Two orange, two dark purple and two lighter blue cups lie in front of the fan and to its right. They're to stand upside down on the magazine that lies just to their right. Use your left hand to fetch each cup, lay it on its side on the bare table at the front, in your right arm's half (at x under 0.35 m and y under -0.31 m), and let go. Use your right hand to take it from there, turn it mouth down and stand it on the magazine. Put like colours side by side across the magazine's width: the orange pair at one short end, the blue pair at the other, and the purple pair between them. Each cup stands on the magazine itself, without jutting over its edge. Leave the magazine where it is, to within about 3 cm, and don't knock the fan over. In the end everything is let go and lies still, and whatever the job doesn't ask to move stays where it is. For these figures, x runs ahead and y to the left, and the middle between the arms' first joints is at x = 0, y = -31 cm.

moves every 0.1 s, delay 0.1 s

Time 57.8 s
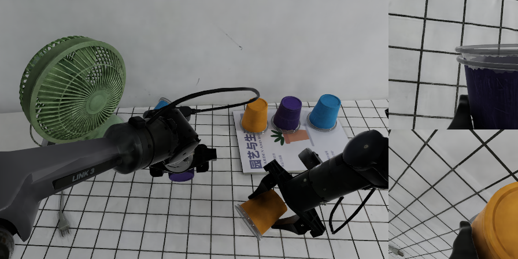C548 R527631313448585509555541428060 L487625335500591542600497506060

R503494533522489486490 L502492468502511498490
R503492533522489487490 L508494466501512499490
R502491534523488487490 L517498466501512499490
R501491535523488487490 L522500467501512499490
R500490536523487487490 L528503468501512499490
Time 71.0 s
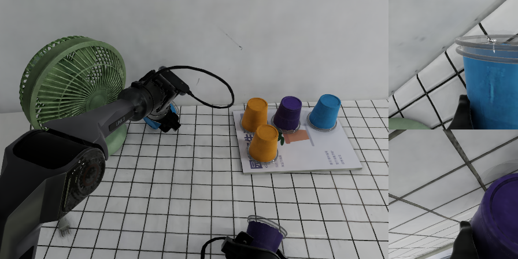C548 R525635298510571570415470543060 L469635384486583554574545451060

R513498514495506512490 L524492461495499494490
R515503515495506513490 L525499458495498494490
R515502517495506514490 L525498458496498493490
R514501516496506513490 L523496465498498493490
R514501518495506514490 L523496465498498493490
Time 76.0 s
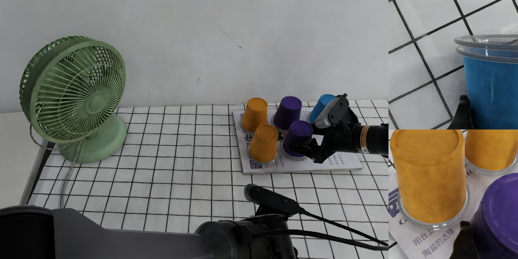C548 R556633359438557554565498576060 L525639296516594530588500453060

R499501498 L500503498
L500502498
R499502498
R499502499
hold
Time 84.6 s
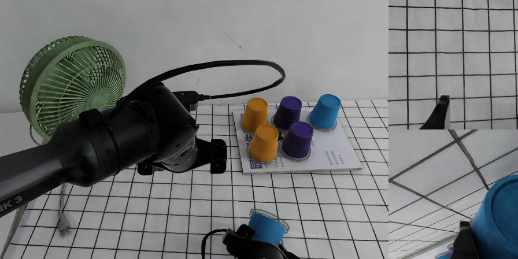C548 R527633300511571570417468546060 L492605322508591541600493495087

R525497524495513519490
R525498525496513520490
R525499526496513520490
R525500526496514520490
R524500526496513520490
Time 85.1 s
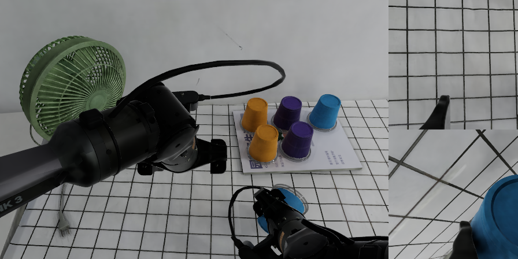C548 R536631311505575565439451562060 L492605322508591541600493495087

R524500525496513520490
R524500524497513520490
R524499524497513520490
R523499523497513521490
R523499522497513521490
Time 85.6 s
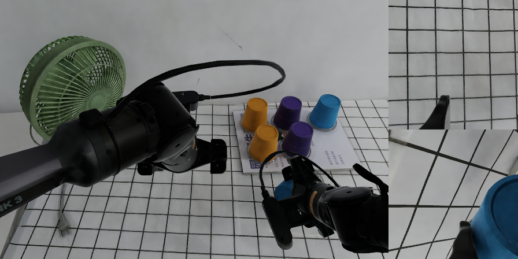C548 R547630323499578563467441573060 L492605322508591541600493495087

R522499522497513522490
R520497522498512522490
R519495523499512523490
R518495523499513523490
R518496522498513524490
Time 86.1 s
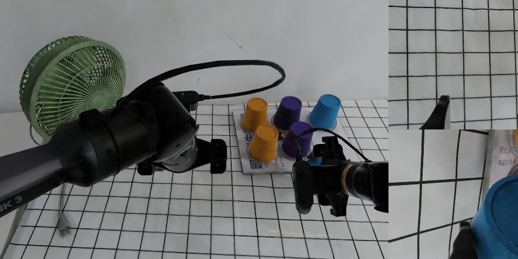C548 R558629332491578562497437578060 L492605322508591541600493495087

R518497521497513524490
R517497521497512524490
R516497520497511524490
R515497519497511523490
R514497519497511524490
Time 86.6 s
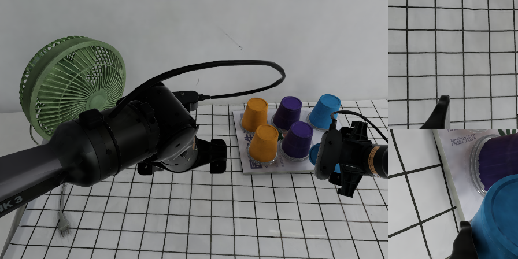C548 R567628342481575563530443577060 L492605322508591541600493495087

R513496519497512525490
R512497519497511525490
R510496519497511524490
R509496519497510524490
R508496518497510525490
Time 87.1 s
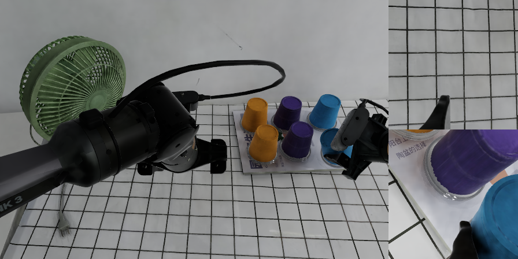C548 R574627350470570565558459571060 L492605322508591541600493495087

R508497517497510525490
R507497517497510525490
R506496517497510525490
R506495516498510526490
R504496513498509523490
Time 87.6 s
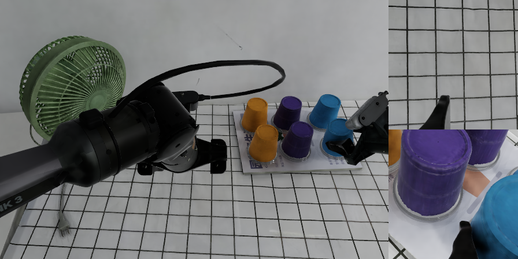C548 R578628357461563567576482562060 L492605322508591541600493495087

R503499511498508520490
R501502508499505514490
R500504505501503509490
R500502503501502506490
R500501502502501504490
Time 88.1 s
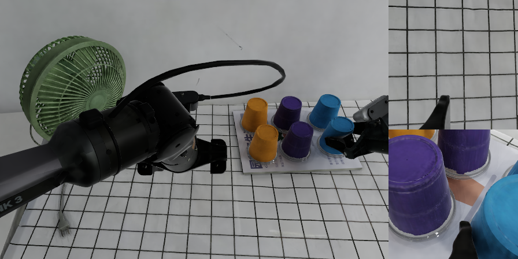C548 R579630360456559568583498556060 L492605322508591541600493495087

R499502501502500504490
R499502501502500504490
R499503501501500504490
R499504500501501504490
R499503500501501504490
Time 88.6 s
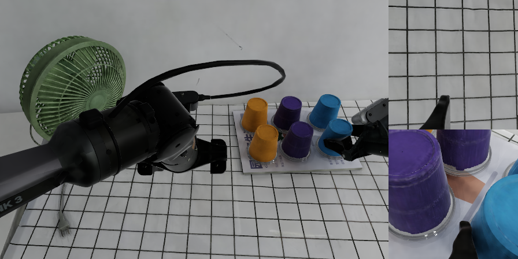C548 R579633360455558568583498556060 L492605322508591541600493495087

R499500501502501504490
R499500500501501503490
R499499499501500503490
R499499498501500503490
R499500498500501503490
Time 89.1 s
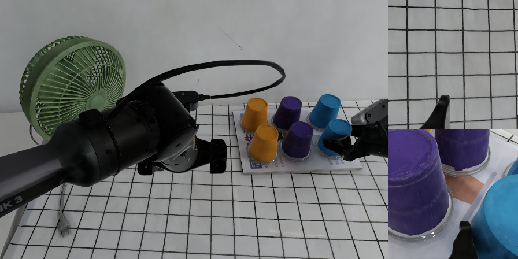C548 R579633361455557569583498556060 L492605322508591541600493495087

R499500499500501503490
hold
hold
hold
hold
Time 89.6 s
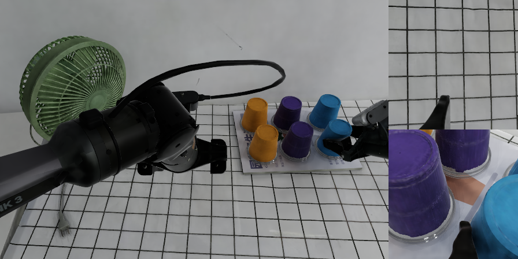C548 R579633360455556569583500555060 L492605322508591541600493495087

R500501499500500500521
R500502499500500500521
R502491497501499500516
R503481494
R506470489
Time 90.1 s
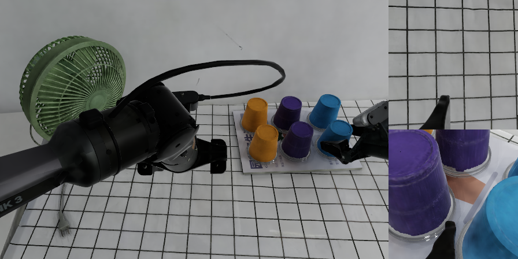C548 R579632360454556569584500555080 L492605322508591541600493495087

R507463485
R509459482
R511458480501500499500
R510462482
R509468485
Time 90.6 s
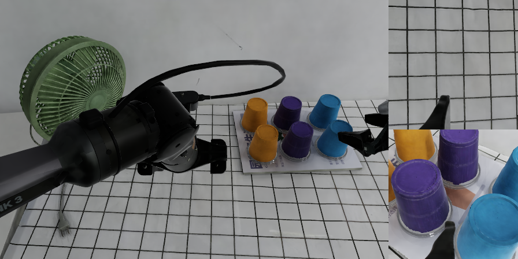C548 R583617354454554571584499555080 L492605322508591541600493495087

R505480491
R502490495
R501494499
R501495500
R501495500
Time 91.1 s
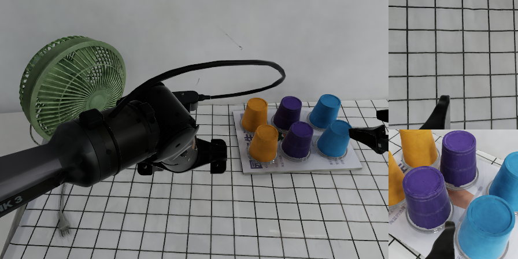C548 R585612351454554570584501554080 L492605322508591541600493495087

R501495501
R501495501
R501497501
R501497501
R501498502
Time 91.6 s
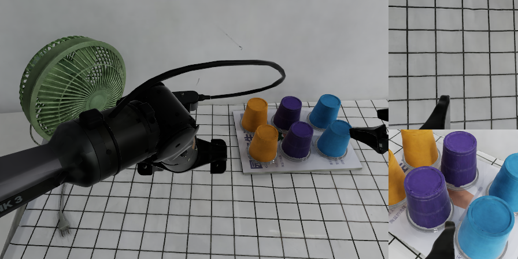C548 R584611351454555570583499555080 L492605322508591541600493495087

R501499502
hold
hold
hold
hold
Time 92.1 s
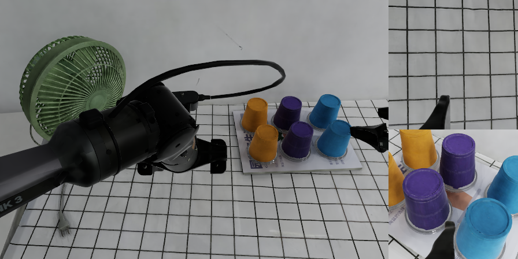C548 R585611351454554570583499555080 L492605322508591541600493495087

hold
hold
hold
hold
hold
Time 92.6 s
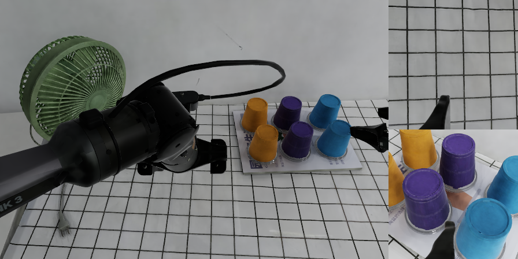C548 R585611351454554570583499555080 L492605322508591541600493495087

hold
hold
hold
hold
hold
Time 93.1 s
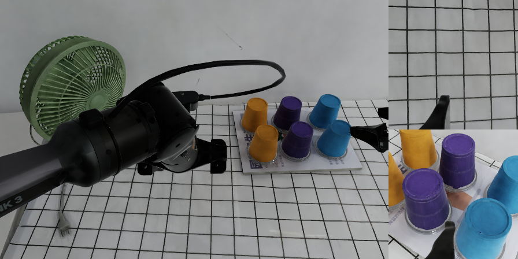C548 R585611351454554570584499555080 L492605322508591541600493495087

done
